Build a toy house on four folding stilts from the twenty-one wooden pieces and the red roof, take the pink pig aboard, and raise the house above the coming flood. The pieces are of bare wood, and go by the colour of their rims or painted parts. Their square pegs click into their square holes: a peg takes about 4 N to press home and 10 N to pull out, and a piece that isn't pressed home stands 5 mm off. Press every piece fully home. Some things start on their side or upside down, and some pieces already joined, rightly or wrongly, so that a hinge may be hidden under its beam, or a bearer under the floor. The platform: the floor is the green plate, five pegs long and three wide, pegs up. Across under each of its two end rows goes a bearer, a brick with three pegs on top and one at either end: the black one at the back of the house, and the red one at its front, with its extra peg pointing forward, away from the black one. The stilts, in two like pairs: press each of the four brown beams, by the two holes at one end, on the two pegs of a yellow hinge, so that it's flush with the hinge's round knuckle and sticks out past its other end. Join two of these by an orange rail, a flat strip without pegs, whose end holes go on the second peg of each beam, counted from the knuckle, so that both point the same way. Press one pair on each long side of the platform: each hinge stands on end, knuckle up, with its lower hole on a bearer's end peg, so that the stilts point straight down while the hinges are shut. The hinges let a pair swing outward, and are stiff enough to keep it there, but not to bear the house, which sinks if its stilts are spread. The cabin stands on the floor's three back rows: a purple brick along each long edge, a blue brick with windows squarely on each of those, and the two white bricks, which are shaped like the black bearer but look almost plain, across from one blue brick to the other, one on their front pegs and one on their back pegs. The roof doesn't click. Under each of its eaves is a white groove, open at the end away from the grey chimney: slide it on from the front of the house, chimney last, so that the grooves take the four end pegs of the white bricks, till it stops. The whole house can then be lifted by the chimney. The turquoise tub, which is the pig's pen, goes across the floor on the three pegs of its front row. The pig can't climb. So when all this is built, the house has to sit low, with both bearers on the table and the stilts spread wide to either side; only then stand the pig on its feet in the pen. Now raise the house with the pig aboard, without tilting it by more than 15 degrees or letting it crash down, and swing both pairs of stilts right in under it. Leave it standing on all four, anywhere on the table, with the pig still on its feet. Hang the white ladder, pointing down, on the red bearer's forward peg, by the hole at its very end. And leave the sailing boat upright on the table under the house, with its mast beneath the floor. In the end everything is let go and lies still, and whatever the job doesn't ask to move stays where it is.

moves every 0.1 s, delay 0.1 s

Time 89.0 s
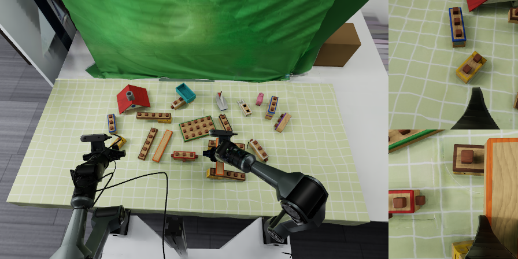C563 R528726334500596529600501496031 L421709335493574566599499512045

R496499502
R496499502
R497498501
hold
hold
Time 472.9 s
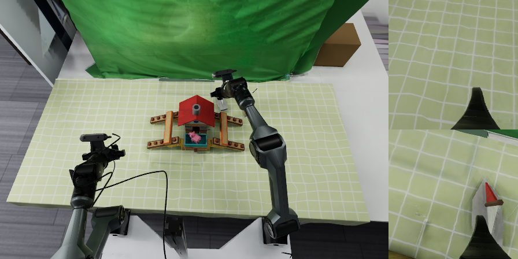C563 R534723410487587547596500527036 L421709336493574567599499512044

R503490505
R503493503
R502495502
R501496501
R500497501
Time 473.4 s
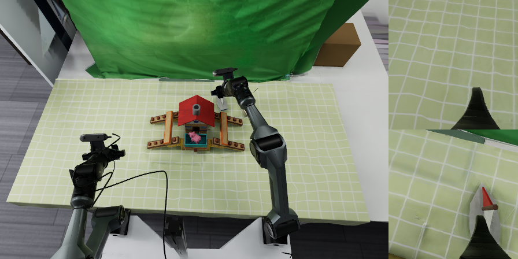C563 R534722411487587548596500527036 L421709336493574567599499512044

R500498500
R500498500
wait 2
R499506503501498500500
R498514506
R498522508
R497530508
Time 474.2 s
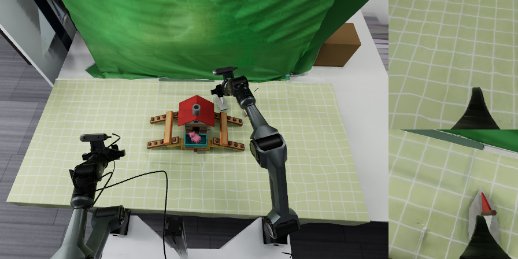C563 R534721413486585551596499527036 L421709336493574567599499512044

R497532507
R497528507
R497520506
R497515505
R498510503500498500490
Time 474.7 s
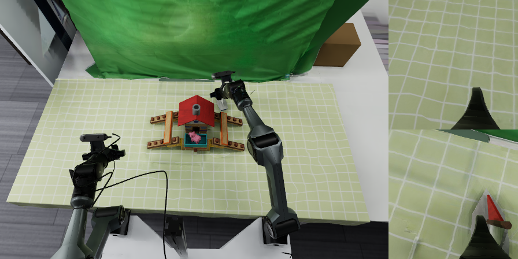C563 R533731415487586549596499527036 L421709336493574567599499512044

R498507501499498500489
R499506500499499500495
R499506500
R500507499
R500507499
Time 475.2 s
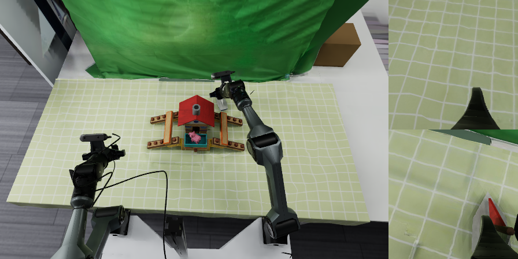C563 R533731416486585550596499528026 L421709336493574567599499512044

R500506499499500499474
R500504499499499499474
R500502499499499500488
R500501499499500500494
R500501499499500500494
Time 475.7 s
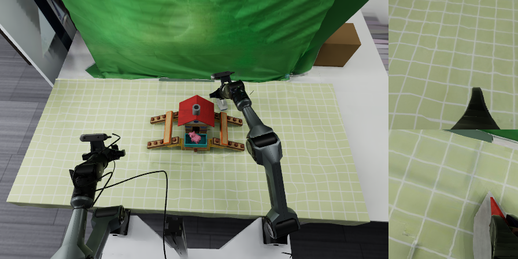C563 R533733416486586549596499529006 L421709336493574567599499512044

R500501499500500500494
hold
hold
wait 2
R500483499
R499465498
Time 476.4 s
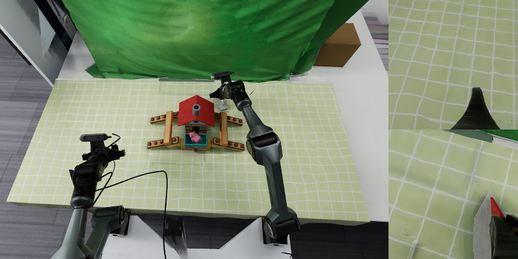C563 R533732416486586549596500529006 L421709336493574567599499512044

R500440495504500501494
R500420494509500503494
R498413483510504505494
R496412472510508506494
R493430452506514507494
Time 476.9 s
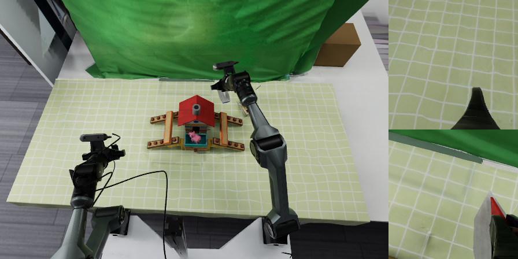C563 R533709413484582555596500527006 L421709336493574567599499512044

R491447437503519507494
R493461428503521509494
R498467426504522510494
R505473426507521512494
R512477427508520512494
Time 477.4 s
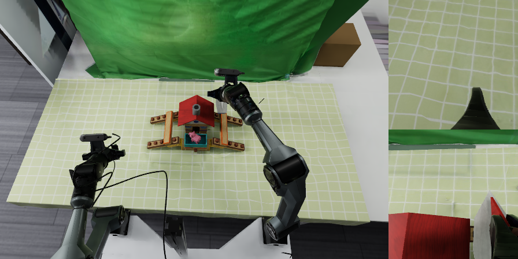C563 R530692384492580559600509501006 L421709336493574567599499512044

R518484428509518514494
R521490428510517515494
R525506434509514513494
R527519440507512511494
R526540454500507502494
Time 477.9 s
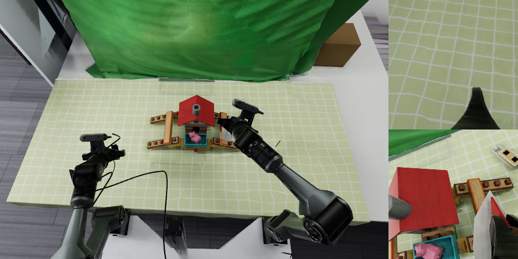C563 R538691351496574568594526477006 L421709336493574567599499512044

R524554465493504494494
R525562472488501488494
R526563473486500485494
R525558475487499485494
R524553477488499485494
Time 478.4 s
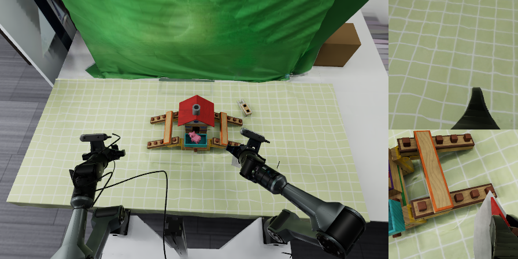C563 R550715335508582556594512468006 L421709336493574567599499512044

R515543486493499491494
R506535495497498495494
R500520501
R498509503
R498502503
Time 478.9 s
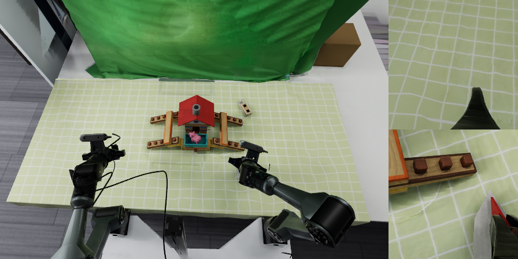C563 R555730329515586548595501469006 L421709336493574567599499512044

R499500502
R499501502
R500501502
hold
hold
